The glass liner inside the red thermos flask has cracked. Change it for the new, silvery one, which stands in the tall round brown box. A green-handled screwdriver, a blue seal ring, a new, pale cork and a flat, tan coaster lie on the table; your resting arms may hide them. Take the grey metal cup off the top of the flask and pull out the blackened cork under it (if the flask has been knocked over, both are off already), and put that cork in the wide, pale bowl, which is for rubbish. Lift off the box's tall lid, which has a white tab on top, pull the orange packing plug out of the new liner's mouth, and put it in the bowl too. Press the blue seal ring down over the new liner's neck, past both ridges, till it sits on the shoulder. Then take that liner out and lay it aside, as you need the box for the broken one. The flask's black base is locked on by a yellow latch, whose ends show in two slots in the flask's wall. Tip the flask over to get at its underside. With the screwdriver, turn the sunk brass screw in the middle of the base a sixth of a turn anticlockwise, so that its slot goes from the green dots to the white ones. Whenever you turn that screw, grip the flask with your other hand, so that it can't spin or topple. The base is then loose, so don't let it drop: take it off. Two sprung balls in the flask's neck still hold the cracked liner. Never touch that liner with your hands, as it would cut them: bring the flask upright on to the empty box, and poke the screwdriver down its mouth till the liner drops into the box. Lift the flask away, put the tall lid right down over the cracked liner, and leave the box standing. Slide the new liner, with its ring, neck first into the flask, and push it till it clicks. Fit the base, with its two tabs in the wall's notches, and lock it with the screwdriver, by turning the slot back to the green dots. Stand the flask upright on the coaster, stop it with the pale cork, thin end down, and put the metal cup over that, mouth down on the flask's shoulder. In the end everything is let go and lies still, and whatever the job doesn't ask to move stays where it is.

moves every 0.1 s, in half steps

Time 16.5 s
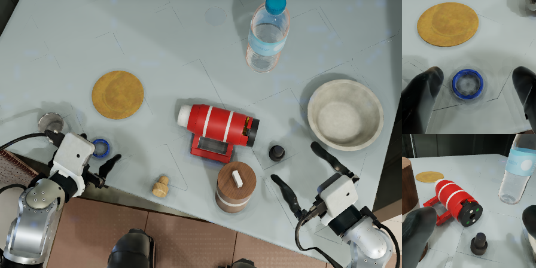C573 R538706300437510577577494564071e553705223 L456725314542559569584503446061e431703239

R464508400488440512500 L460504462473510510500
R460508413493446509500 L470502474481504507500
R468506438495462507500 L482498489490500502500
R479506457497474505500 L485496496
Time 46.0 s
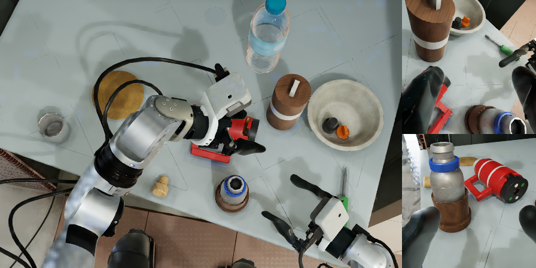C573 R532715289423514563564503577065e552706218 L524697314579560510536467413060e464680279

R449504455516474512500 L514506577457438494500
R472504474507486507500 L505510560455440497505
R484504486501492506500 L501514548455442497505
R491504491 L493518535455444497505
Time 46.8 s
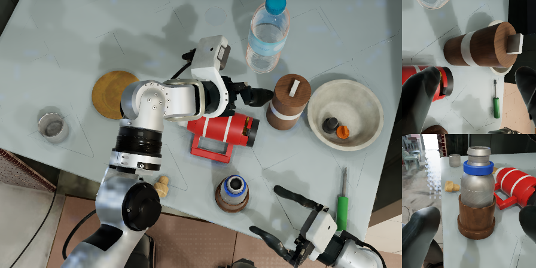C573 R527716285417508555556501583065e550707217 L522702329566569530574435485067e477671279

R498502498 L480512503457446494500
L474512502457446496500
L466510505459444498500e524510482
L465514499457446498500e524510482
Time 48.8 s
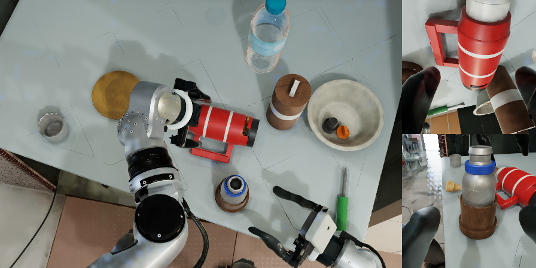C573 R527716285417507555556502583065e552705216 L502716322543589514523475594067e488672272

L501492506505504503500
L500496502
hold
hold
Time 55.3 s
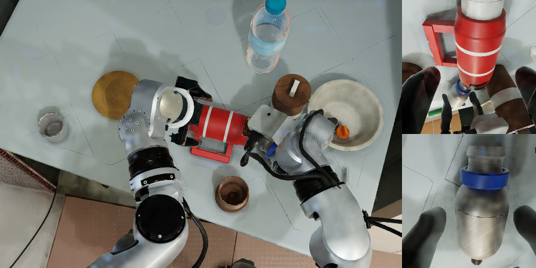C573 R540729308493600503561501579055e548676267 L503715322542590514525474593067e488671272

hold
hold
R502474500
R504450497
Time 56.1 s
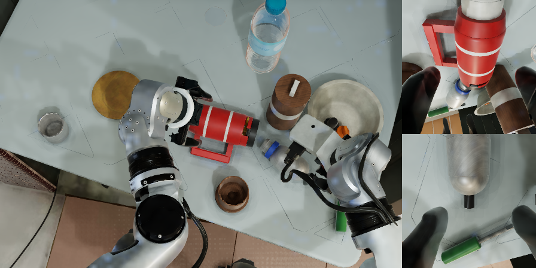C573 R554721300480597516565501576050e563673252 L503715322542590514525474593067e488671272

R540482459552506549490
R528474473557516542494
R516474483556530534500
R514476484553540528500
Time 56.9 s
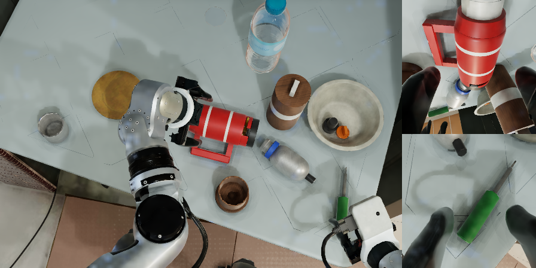C573 R564725284477567571593494536042e571669215 L503715322542590514525474593067e488671272

R503478495547564515500
R507484491545564513500
R503496481534558513500
R502506473526552508500
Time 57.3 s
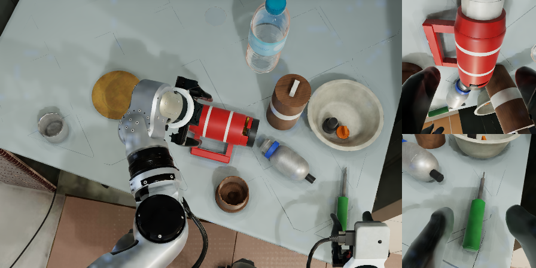C573 R565722283504545589600498497042e568675205 L503715322542590514525474593067e488671272

R498514472513536506500
R496514476507524505500
R498510484503510504500
R496508488
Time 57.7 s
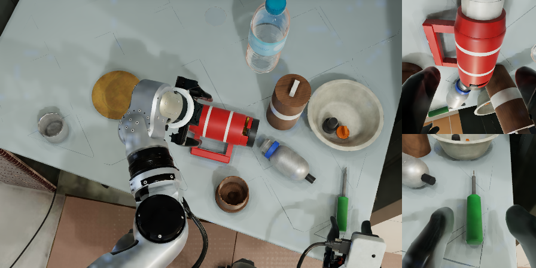C573 R565723281516539591599500483042e565680202 L503715322542590514525474593067e488671272

R496508488
R498510488
R498510488
R498512488
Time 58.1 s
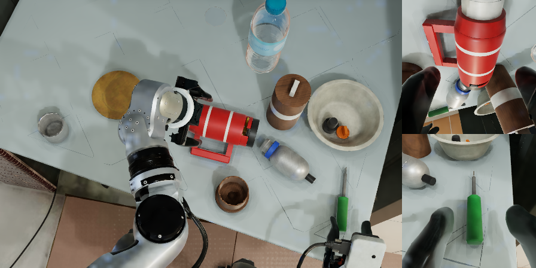C573 R565723281516539591599501483042e565680202 L503715322542590514525474593067e488671272

R498510490
R499506492
R499504496
hold
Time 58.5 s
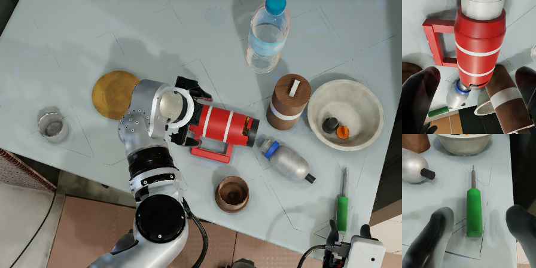C573 R565724279516540590598501482042e565680202 L503715322542590514525474593067e488672272

hold
hold
R499514522 L507524509
R499532545500496500500 L517548516
R502544540 L521558515
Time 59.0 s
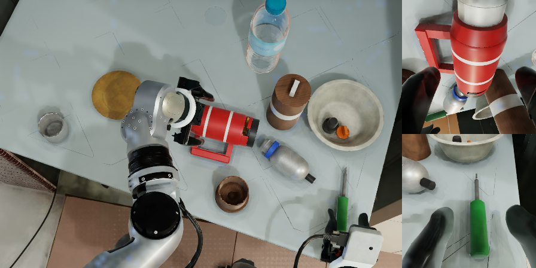C573 R564726285515538591599502483042e564685204 L504720324543589515524473593067e485673273

R503550520491498497500 L522550513
R503538506493500497500 L518540509
R501524504 L517536505
R500512500 L512526502
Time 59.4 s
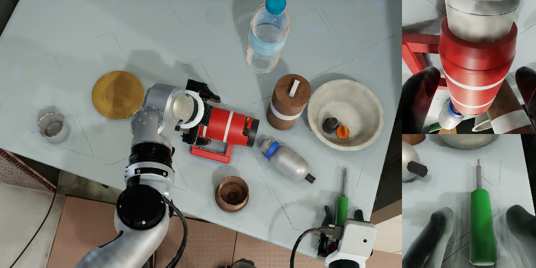C573 R565732287515540590599501483042e563690207 L507726326542589515525473593067e481676276

L510520500
L504512499
L502508498
L500504498
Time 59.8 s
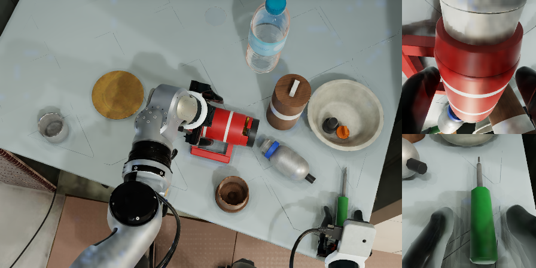C573 R564732287515541590599500483042e563690207 L508728326542589515525473593067e478676277

L500504498
L500504498
L500504498
hold
hold
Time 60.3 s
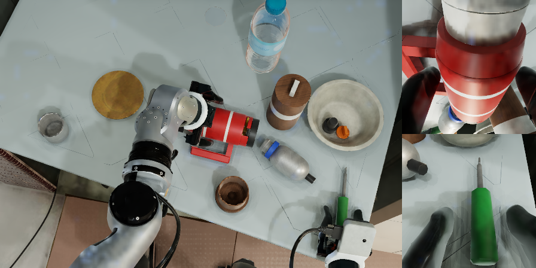C573 R564732287515540590599501483042e563690207 L508728326542590515525473593067e478676277

hold
hold
hold
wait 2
R500500500500500500465 L500500498500500500479
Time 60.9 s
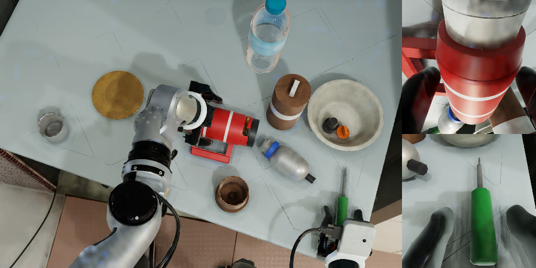C573 R564732287515540590599500483036e563690207 L508728326542590515525473593062e478676277

R502500500500500500465 L500500500500500500479
R500500500500500500479 L502500500500500500488
R500500500500500500490 L504500497500502500488
R500500500500500500490 L500500500500500500488
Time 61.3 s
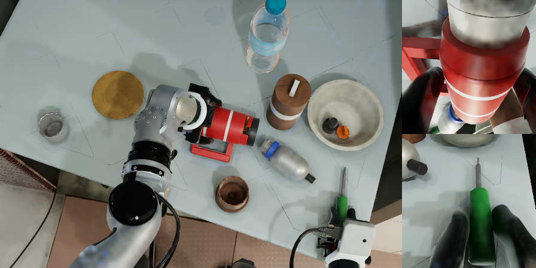C573 R564732287515540590599500484018e563689207 L508728326542590515525473593059e479676277

R500500500500500500490
R495462497497496492490 L504466501500498490490
R491424491496492484490 L503432508503492481490
R478406514491486469490 L505420521508480462490
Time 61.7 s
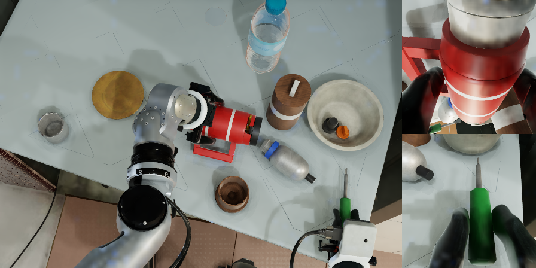C573 R564725286514542589599491489018e566682208 L509723326547587515522472594059e482675275

R468408541489480455490 L503430532510470448490
R468416555486476446490 L504446528513470439490
R471426549481478442490 L508444525517474439490
R474434544479478441490 L505446517525482440490
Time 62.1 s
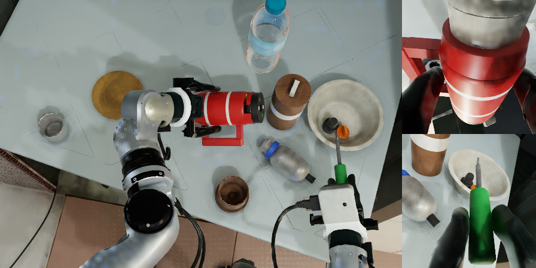C573 R558707298514541590591458505018e571672219 L509716329568567529495465594059e484675273

R475444538475478439490 L502450512531488439490
R479452532471480442490 L499456504537494440490
R478458530467480444490 L496456501542496441490
R479464523462478451490 L490454498546496442490
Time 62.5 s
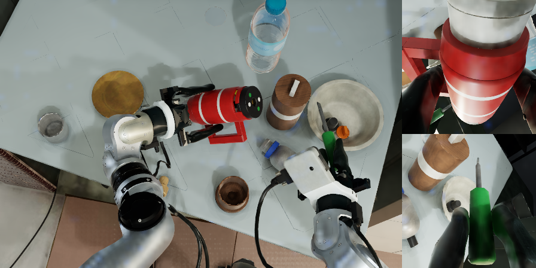C573 R551693306513545588569432525018e571670234 L508712328584535541477455586059e482680273

R483462523461480455490 L491452493550498444490
R487458520460482462490 L495456491547502450490
R482456517459482470490 L497458490544502455490
R479460509455482483490 L501462494533502467490
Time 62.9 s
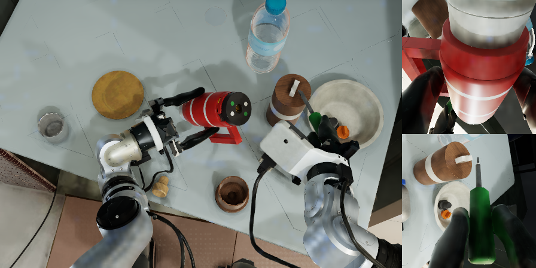C573 R545682310510560579547427550018e566658247 L506709326589503545463445575059e474688272

R473462506450482491490 L505466493527502476490
R463466498444482505490 L506472499518502485490
R462464492439484513490 L504480501511502492490
R461462486439486522490 L504484501506502497490
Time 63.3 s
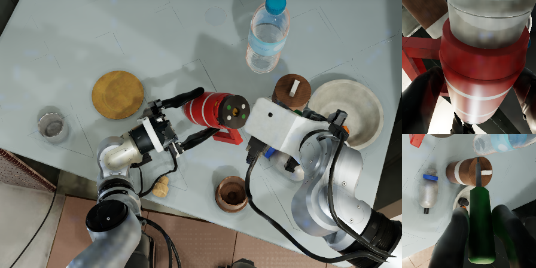C573 R537674309499584555540450577018e559643251 L506707325589493544460442571059e470691272

R459454486439486524490 L502488502
R461468494450490520490 L501488504
R466480503464494516490 L501486504503498495490
R477496508481500511490 L501488504503498495490e503506493
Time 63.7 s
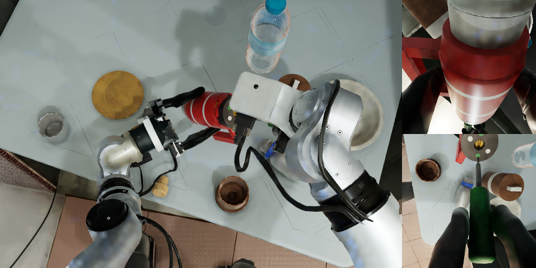C573 R529671307486595527537480591018e550637257 L506706326589492544460441571059e470691272

R484502513495502505490 L500490502e503508493
R491502509e488490502
R493496507e490488498
R496492503
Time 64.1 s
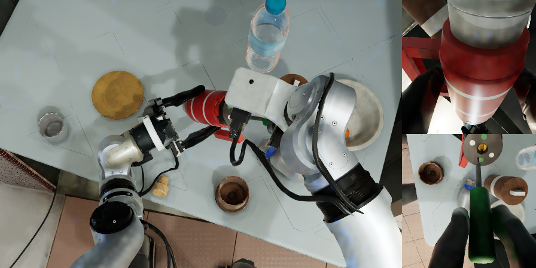C573 R528672308485596525538482591018e548637258 L506705326589491544459441570059e471692271

R497494505
R497490505
R497488505
R496490503
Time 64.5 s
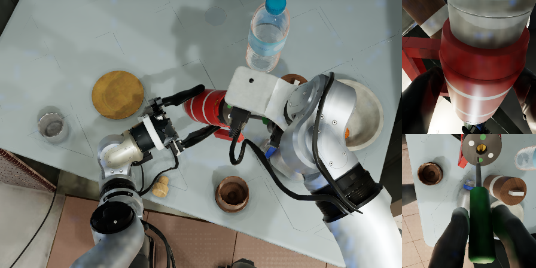C573 R528672308485596526538482591018e547637258 L506705326589491544459441570059e471692271

R498494502
hold
hold
hold
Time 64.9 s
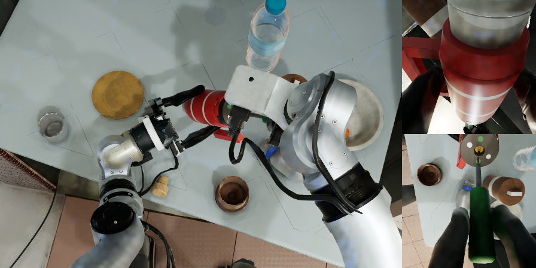C573 R528671309485595526538481590018e547637258 L506705326589491544459441570059e471692271

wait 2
R495508507498500502490
R490516514496502503490
R490518514
R493514509
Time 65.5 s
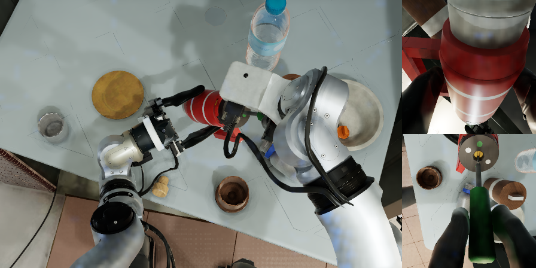C573 R526673310485596525539483590018e545637260 L506705326589491544459441570059e471692271

R496506503
R496504501
hold
hold
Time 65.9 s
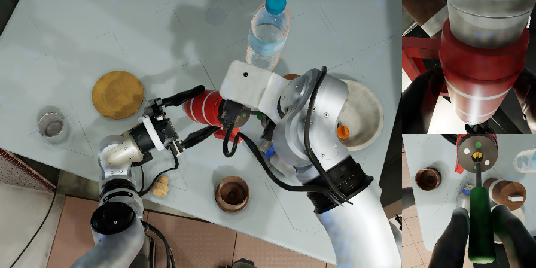C573 R526674311485596525539483590018e545638260 L506705326589491544459441570059e471692271

hold
hold
R498504500
R498504502500500502490
R496508503
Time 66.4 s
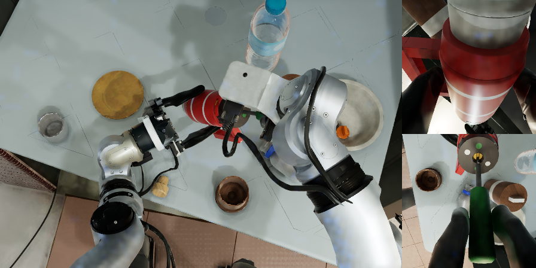C573 R526674311484596525539483590018e545638260 L506705326589491544459441570059e471692271

R493510505
R494508503
R495508505
R495510505
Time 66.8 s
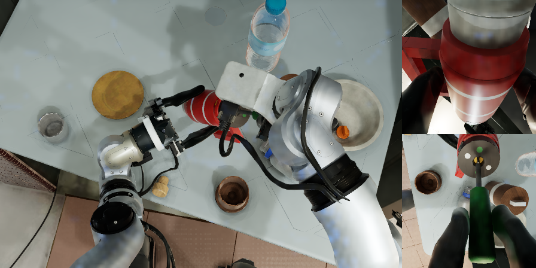C573 R524676311484595525539483590018e545639261 L506705326589491544459441570059e471692271

R495508505
R498502502
hold
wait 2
R500500502511484492490
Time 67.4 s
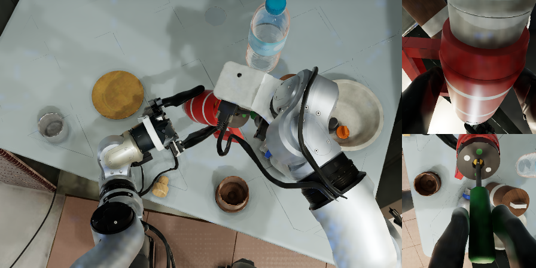C573 R524677312484595526539482590018e545639261 L506705326589491544459441570059e471692271

R500500502522468485490
R498500500527458480490
R498500500529454477490
R498500502529454477490
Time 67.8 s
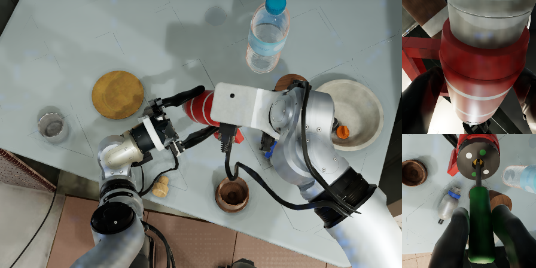C573 R524677312486592536515466593018e550639258 L506705326589491544459441570059e471692271

R496500503531454477490
R496500503531454477490
R496500503531454475490
R496500503531454475490
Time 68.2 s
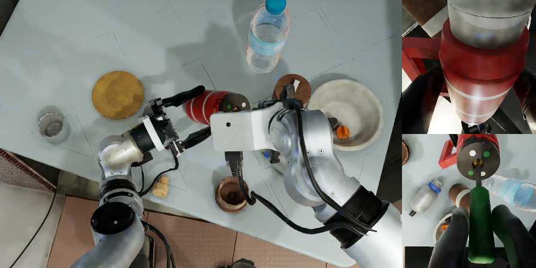C573 R524677312486586548485450585018e555641254 L506705326589491544459441570059e471692271

R496500503531454475490
R496500503531454477490
R496500503531454477490
R496500503529458477490
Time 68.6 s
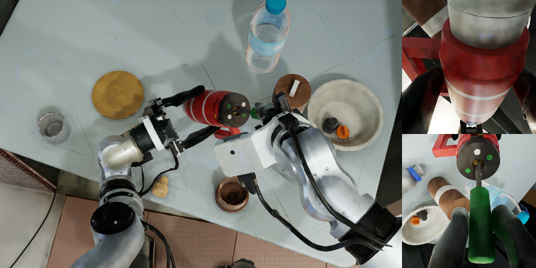C573 R524677312482579559458440568018e560642250 L506705326589491544459441570059e471692271

R496500503527460480490
R496502501520470485490
R496502501513480490490
R496502501507490495490
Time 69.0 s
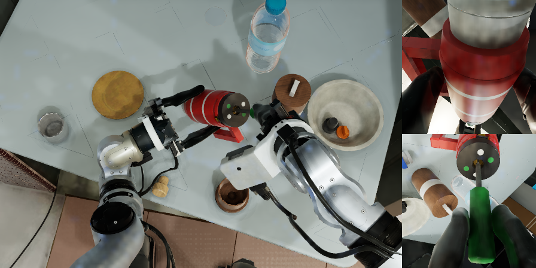C573 R524677313478574563444437554018e562644248 L506705326589491545459441570059e471692271

R498502500504494497490
hold
hold
hold
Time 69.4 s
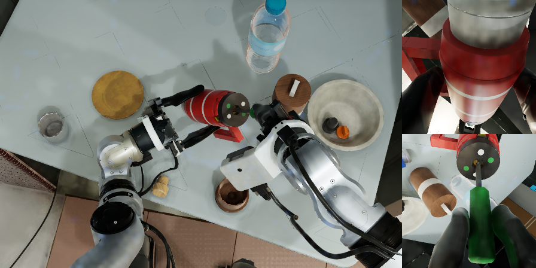C573 R524677313477573564443437552018e562644248 L506705326589491545459441570059e471692271

R500500500496506503490
R500500500491514507490
R500500500485522510490
R500498500484524513490
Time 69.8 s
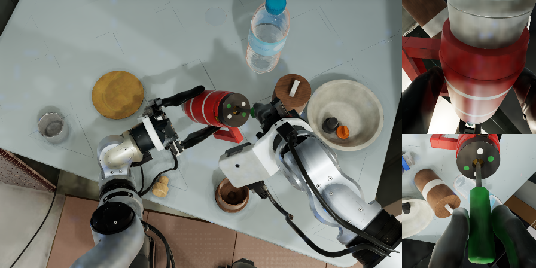C573 R524677313480576562448438559018e561643249 L506706326589492544460442570059e471692271

R500494498489516510490
R499492496495508505490
R501488496
R505484495
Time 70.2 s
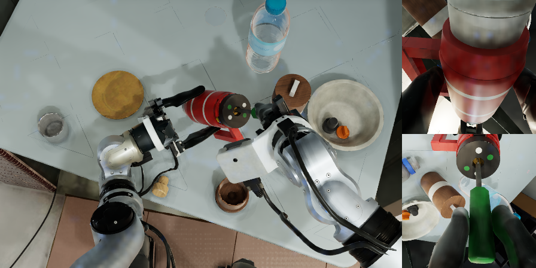C573 R524677312482578560452439564018e560643249 L506705325589491544460441570059e471692271

R501486496
R499488496
R500490498
R500490498
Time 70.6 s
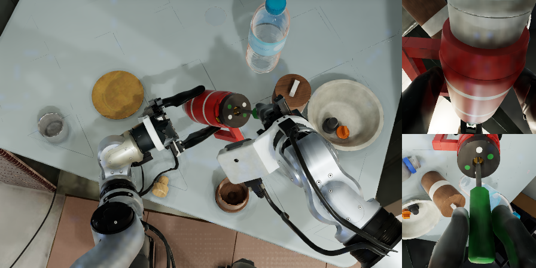C573 R525676312482578560452440564018e560643249 L506705326589491544460441570059e471692271

R500492498
R500492498
R500494500
R500496500
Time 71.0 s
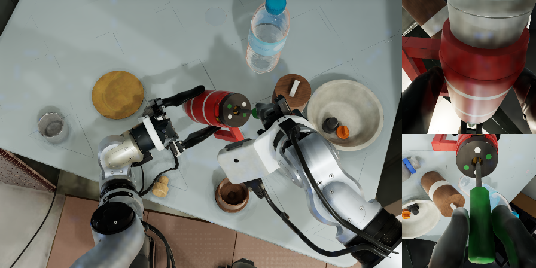C573 R525675312481578560453439564018e561642249 L506705326589491544459441570059e471692271

hold
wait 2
R504496497
R509494495
R522490486500504510490
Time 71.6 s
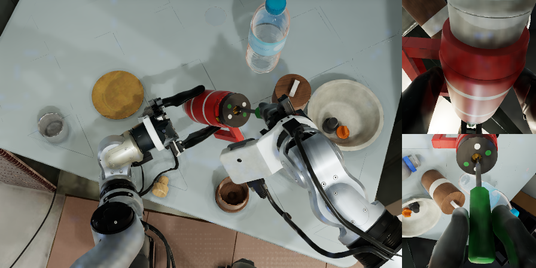C573 R526674311481577561454438564018e562643247 L506705326589491544459441570059e471692271

R533490479499508518490
R541512478498516539490
R541538480496522551490
R542554481495528561490
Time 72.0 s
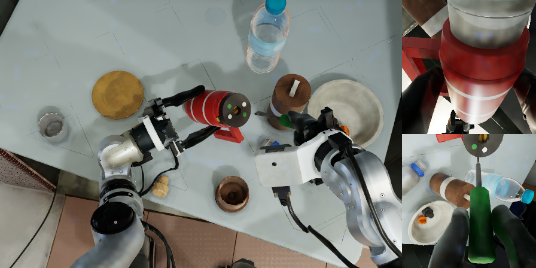C573 R536676308472572564480431569018e567647238 L506705326589491544459441570059e471692271

R538552482498528563490
R537556480498528563490
R537556480498528563490
R535556480498530563490
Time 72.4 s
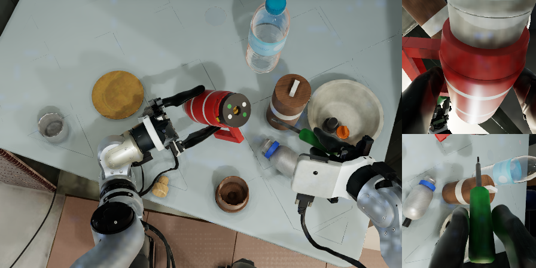C573 R544686305461560570521432570018e570653229 L506705326589491544459441570059e471692271

R535556480498532563490
R535560476497536561490
R534562473497538561490
R534566469497544557490
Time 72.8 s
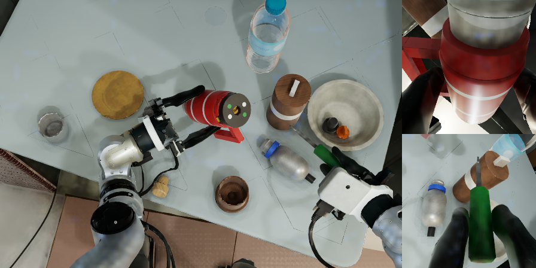C573 R551697301460547578558447562018e571656224 L506705326589491544459441570059e471692271

R533568467496546555490
R530574461494550554490
R528580455494554552490
R525584452491556550490
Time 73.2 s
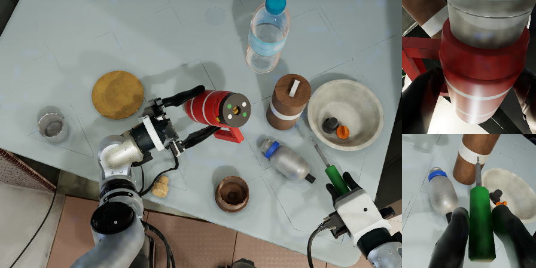C573 R557710294473540588587471540018e571659225 L506705326589491544459441570059e471692271

R522586448491558548490
R523586452491556544490
R525586454490554540490
R522572470494538525490
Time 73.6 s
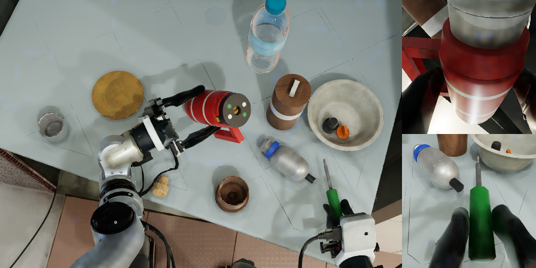C573 R559725288490540591599496512018e572668230 L506705326589491544459441570059e471692271

R518560485496524513490e495552509
R513542494497512505490e496536501
R508526499498506502490
R502512500
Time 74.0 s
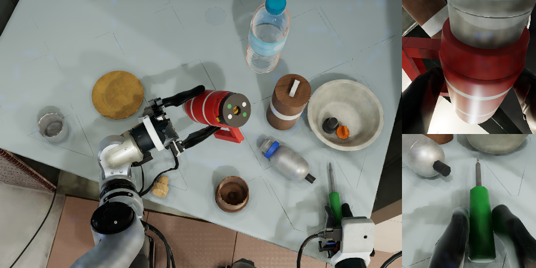C573 R561731288496539592600499505018e571674232 L506705326589491544459441570059e471692271

R500514488
R498512484
R496512484494500503490
R496512484494500503490
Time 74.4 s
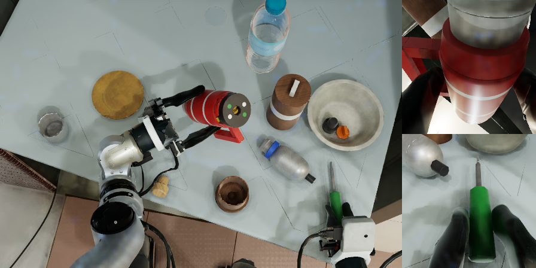C573 R562731288496539592600499504018e571675232 L506705326589491544459441570059e471692271

R496512484494500503490
R498510486
R498506490
R499504494
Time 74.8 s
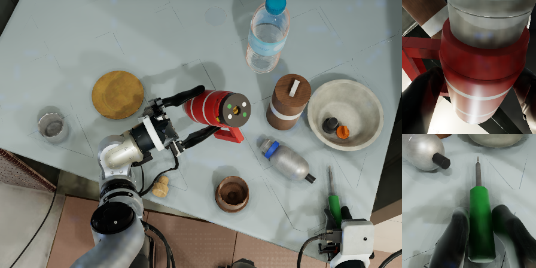C573 R561732287496541591600500505018e571675232 L506705326589491544459441570059e471692271

hold
hold
hold
R502500498500500500521
R502500498500500500521
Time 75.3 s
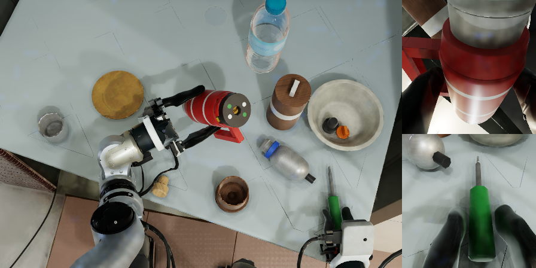C573 R561732287496541591600500505029e571675232 L506705326589491544459441570059e471692271

R500500500500500500515
hold
hold
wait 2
R493466497500494498500
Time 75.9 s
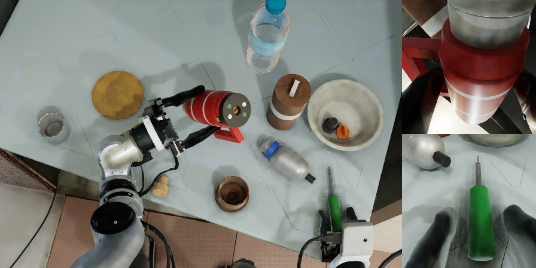C573 R562732287496541591600500504037e571673231 L506705326589491544459441570059e471692271

R485430494499488496500
R451410513497464492515
R414418533491442491515
R402422547488432488519
